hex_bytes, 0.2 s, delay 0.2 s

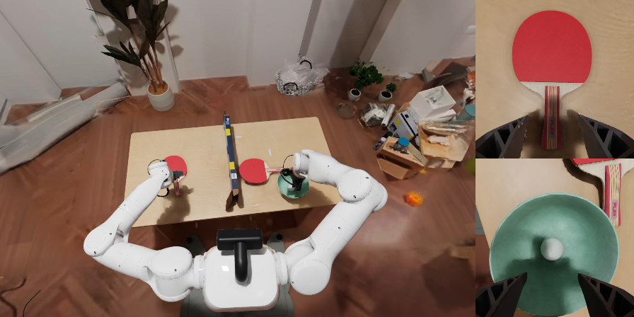R 303 1160 536, 2 99 12, 6 -12 99, 50. L -324 1171 553, -8 92 39, 96 -4 28, 43. Camera 1301, 1 87 50, 100 -1 0

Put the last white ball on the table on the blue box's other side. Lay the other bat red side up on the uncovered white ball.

7F67EE97380D7FF8016327DE81291681B80E80E792
